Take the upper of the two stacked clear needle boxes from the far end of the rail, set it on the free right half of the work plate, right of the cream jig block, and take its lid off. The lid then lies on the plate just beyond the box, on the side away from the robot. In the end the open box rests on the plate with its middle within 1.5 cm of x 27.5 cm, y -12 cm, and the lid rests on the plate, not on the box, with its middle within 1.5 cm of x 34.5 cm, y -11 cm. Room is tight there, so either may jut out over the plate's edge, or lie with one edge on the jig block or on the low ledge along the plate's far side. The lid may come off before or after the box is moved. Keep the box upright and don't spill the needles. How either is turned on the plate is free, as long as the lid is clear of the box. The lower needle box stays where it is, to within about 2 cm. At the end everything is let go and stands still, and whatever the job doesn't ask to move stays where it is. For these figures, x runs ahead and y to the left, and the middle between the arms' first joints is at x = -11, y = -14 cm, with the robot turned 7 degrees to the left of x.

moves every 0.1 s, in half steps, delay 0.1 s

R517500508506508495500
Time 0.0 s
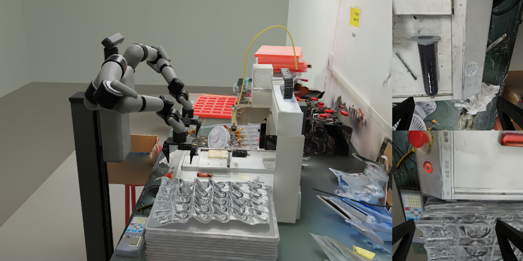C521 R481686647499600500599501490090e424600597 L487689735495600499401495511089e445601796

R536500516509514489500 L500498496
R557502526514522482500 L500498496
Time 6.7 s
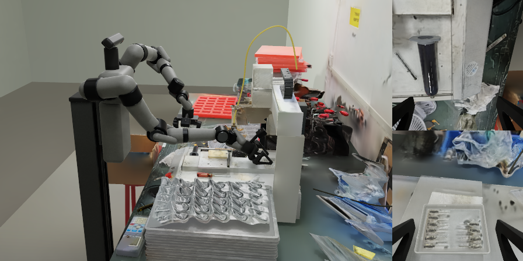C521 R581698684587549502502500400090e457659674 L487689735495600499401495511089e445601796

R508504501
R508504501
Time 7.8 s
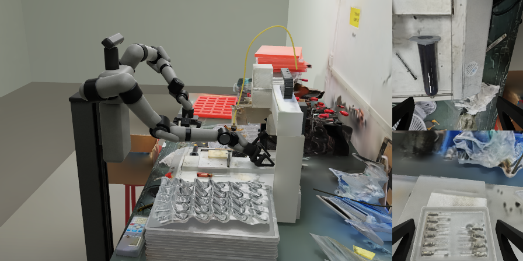C521 R583701685587549503503501400090e459656674 L487689735495600499401495511089e445601796

R502508500
R500510498
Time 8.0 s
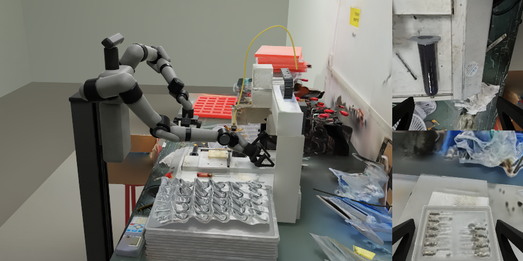C521 R583701684587549503503501400090e460655674 L487689735495600499401495511089e445601796

R500508500
hold
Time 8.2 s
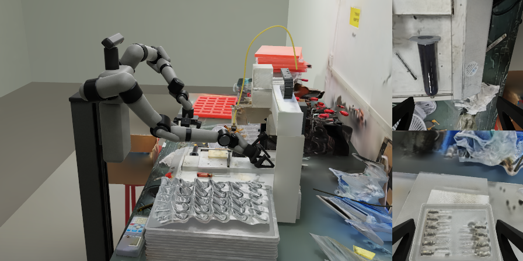C521 R583702685587549503503501400090e460655674 L487689735495600499401495511089e445601796

hold
hold
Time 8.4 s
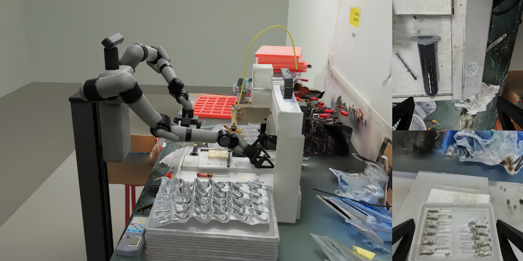C521 R583702685587549503503501400090e460655674 L487689735495600499401495511089e445601796

hold
R500498500498500500460
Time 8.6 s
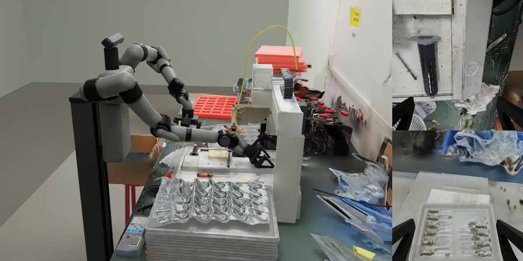C521 R583702685587549503503501400090e460655674 L487689735495600499401495511089e445601796

R500500500498500500460
R500500500498500500460
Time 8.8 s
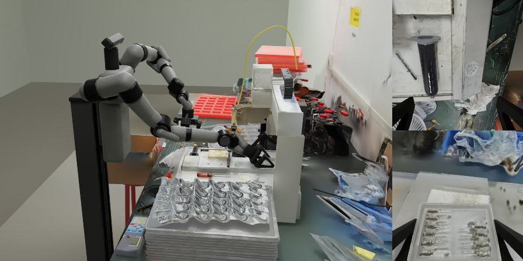C521 R583702685587549503503500400082e460655674 L487689735495600499401495511089e445601796

R500500500500500500460
R500500500500500500460
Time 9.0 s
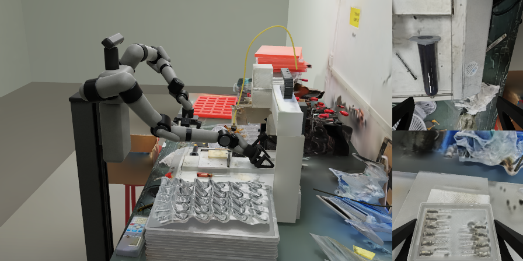C521 R583702685587549503503500400082e460655674 L487689735495600499401495511089e445601796

R498488500
R498478500
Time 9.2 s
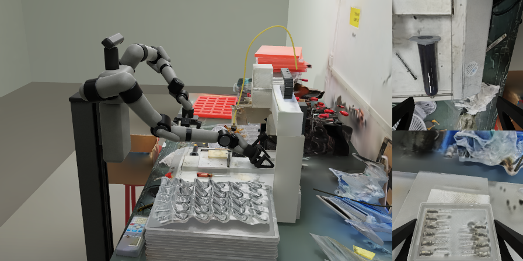C521 R583702684587549502503500400082e460655674 L487689735495600499401495511089e445601796

R486456499500498500490
R470446499500494502490
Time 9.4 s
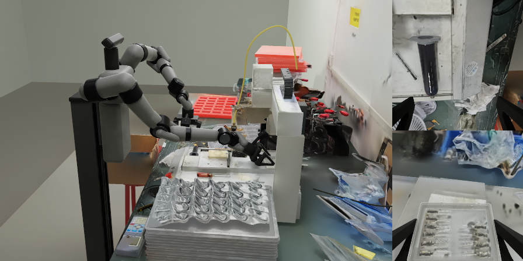C521 R583697684587548502503499400082e458658674 L487689735495600499401495511089e445601796

R445466494
R427498490502496502490
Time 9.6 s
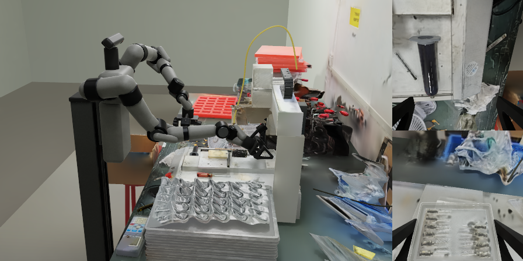C521 R580689684588547504505499400082e453663673 L487689735495600499401495511089e445601796

R415522491502494504490
R445522492500496504490
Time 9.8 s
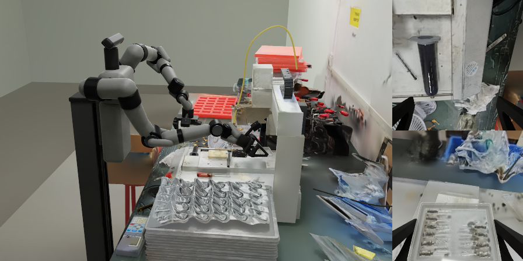C521 R571690683588548505506499400082e447668672 L487689735495600499401495511089e445601796

R449514495500496502490
R438506500
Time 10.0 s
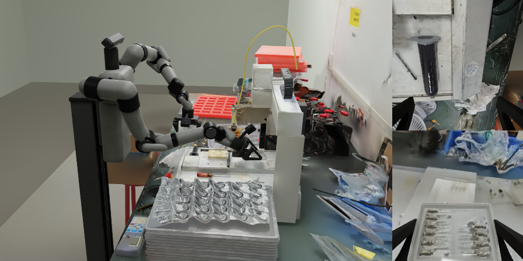C521 R567692682587548505507499400082e441672671 L487689735495600499401495511089e445601796

R423502498502494500490
R445520496500496504490
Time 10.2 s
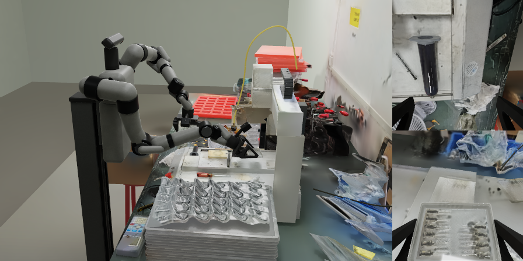C521 R560690681588547506508499400082e436675669 L487689735495600499401495511089e445601796

R445518498500494504490e451522497
R436506501500494502490e441524496
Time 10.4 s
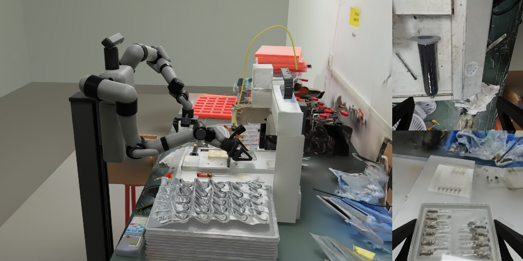C521 R556692681587548508509499400082e431678668 L487689735495600499401495511089e445601796

R423502498502494500490
R447516495
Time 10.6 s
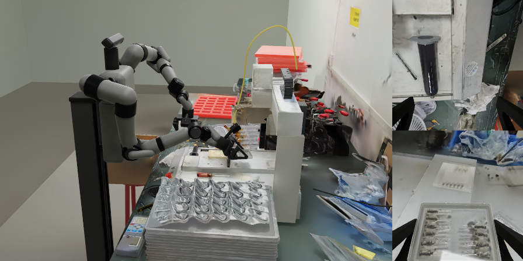C521 R549690680588547509511499401082e426680668 L487689735495600499401495511089e445601796

R445516498500494504490
R436506501500494502490
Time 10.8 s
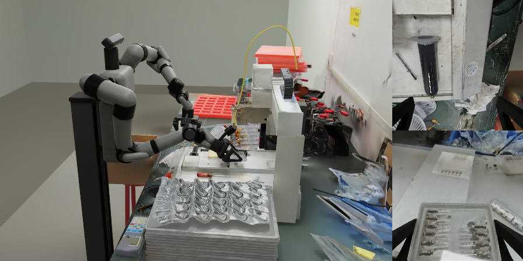C521 R545693679587548509511499401082e421682666 L487689735495600499401495511089e445601796

R421502498500494500490
R444516502500494504490
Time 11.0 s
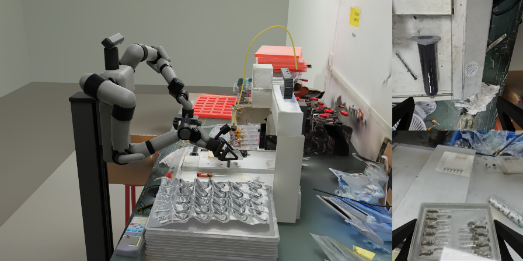C521 R538691678588547510513498401082e415683664 L487689735495600499401495511089e445601796

R446514504
R436506507
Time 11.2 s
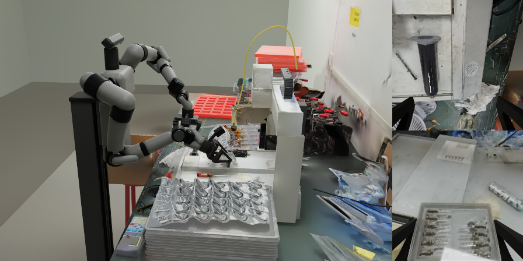C521 R534693678587548511514498401082e410684663 L487689735495600499401495511089e445601796

R420508506
R444518504
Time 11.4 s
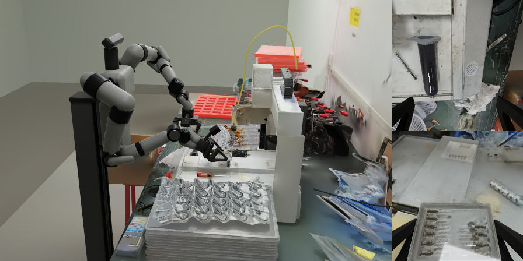C521 R526693679587548513515499401082e404684662 L487689735495600499401495511089e445601796

R478508500e482500482 Le502500500
R472500505500502500490
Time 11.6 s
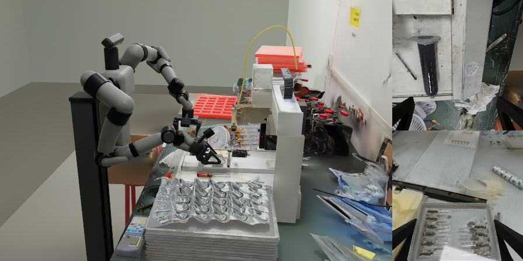C521 R523696679586550512514499401082e401684661 L487689735495600499401495511089e445601796

R476498504e479498490 Le502502500
R463506510500504500490
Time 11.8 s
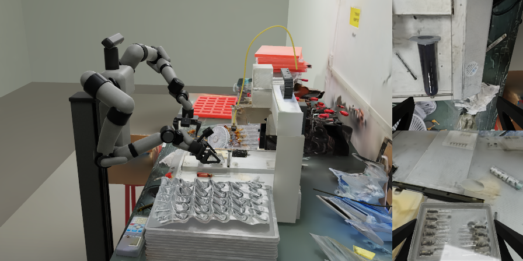C521 R520694679586549511514499401081e399684660 L487689735495600499401495511089e444601796

R476506504e477498492 Le502500500
R469504509502502500490
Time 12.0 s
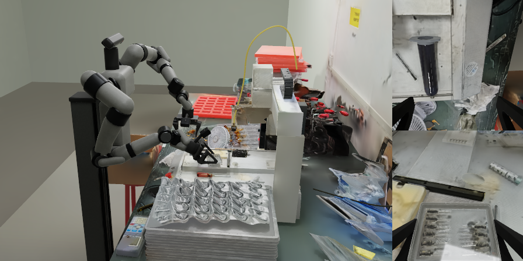C521 R518696680586549509512498401081e397684659 L487689735495600499401495511089e444601796

R480502504e483498488 Le502500500
R476500504502502500490
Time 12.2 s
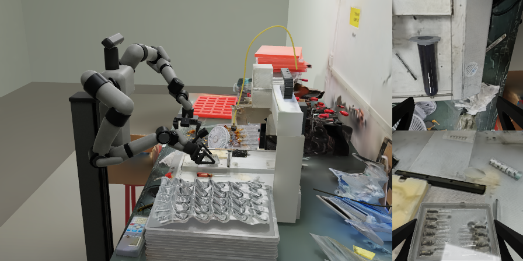C521 R516696679587549508511498401081e395684659 L487689735495600499401495511089e444601796

R473504507502504500490
R479500508e483496492 Le502500500
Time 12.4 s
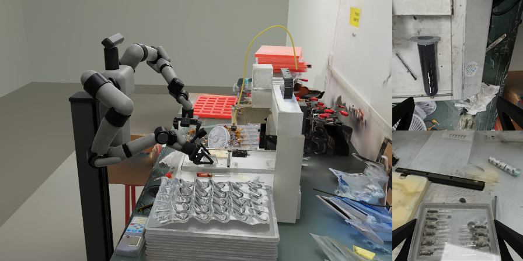C521 R514696680587549508509499400081e393683658 L487689735495600499401495511089e444601796

R483504506
R485500506
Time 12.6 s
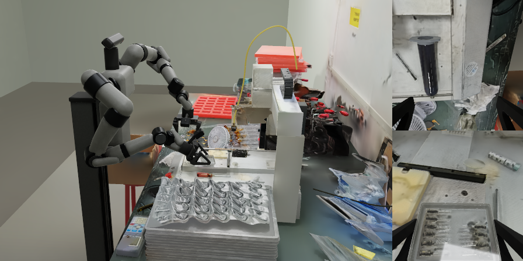C521 R512697680587550507508499400081e391683658 L487689735495600499401495511089e444601796

R483498506502502500490
R483500508
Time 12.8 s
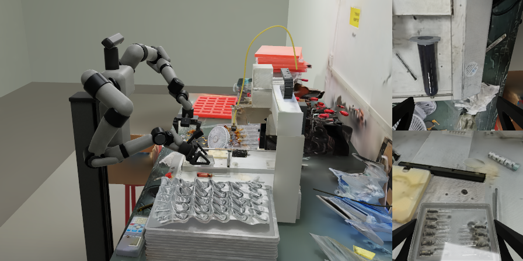C521 R511697680587549506508499400081e390683657 L487689735495600499401495511089e444601796

R490500505e493498495 Le502502500
R492498503
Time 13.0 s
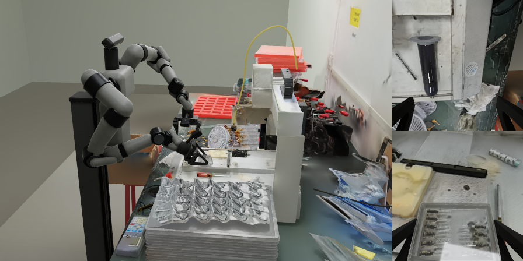C521 R510697680587550506507499400081e389683657 L487689735495600499401495511089e444601796

R490498505
R488496505500502498490
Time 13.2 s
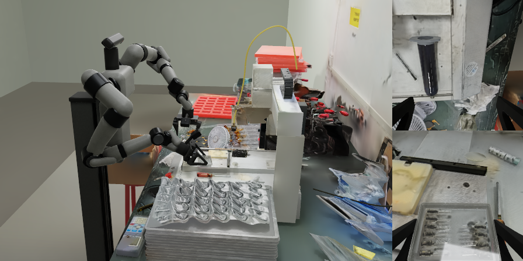C521 R509697680587549506507499400081e389683657 L487689735495600499401495511089e444601796

R488496505
R490500505
